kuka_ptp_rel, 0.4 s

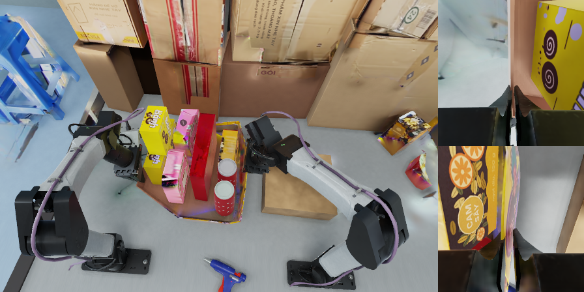R joints 37 93 72 -41 1 41, 285 -66 121, 38 27 -88, -1 -95 -30, 8. L joints 4 84 59 -58 22 5, 237 266 97, 15 -36 -92, -7 -93 36, 3. Camera -98 15 901, 51 1 -86, 6 -100 3

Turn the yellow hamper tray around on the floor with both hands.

R: PTP_REL {A1 -0.03, A2 -0.06, A3 0.19, A4 -0.27, A5 0.38, A6 0.40}
R: GRIP(0.0)
L: PTP_REL {A1 -0.03, A2 -0.23, A3 -0.09, A4 0.18, A5 -0.05, A6 0.22}
L: GRIP(0.0)
